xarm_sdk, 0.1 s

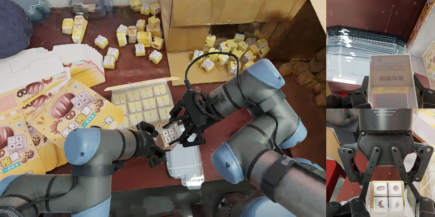R 250 -63 169, -17 68 -71, 97 25 0, 49. L 245 -48 98, 17 -62 -77, 97 26 0, 51. Camera 72 3 747, 42 -9 -90, -10 -99 5
right.set_servo_cartesian([250.5, -63.3, 169.1, 179.6, -44.6, 104.7])
right.set_gripper_position(474)
left.set_servo_cartesian([245.1, -47.5, 98.2, 179.8, 39.7, 104.8])
left.set_gripper_position(499)

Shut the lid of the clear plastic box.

right.set_servo_cartesian([250.3, -64.9, 168.5, 180.1, -44.6, 104.3])
right.set_gripper_position(579)
left.set_servo_cartesian([245.7, -47.5, 98.9, 179.6, 39.7, 104.6])
left.set_gripper_position(110)
